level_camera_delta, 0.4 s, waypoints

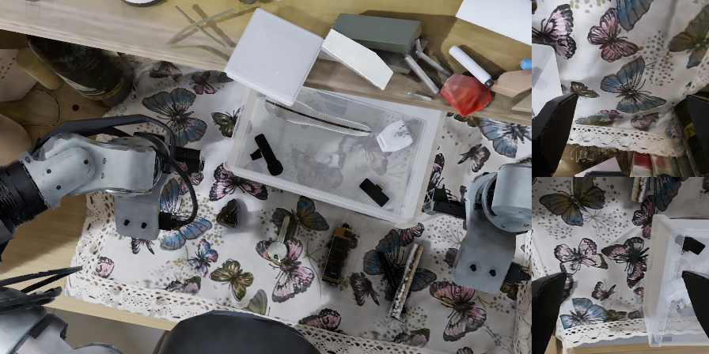R 238 704 63, 1 100 -2, -96 1 28, 81. L -132 746 141, 3 97 25, -99 0 16, 81. Camera 832, 0 99 15, 100 0 0

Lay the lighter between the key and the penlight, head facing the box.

R499497503501501501501 L500500500500500500501
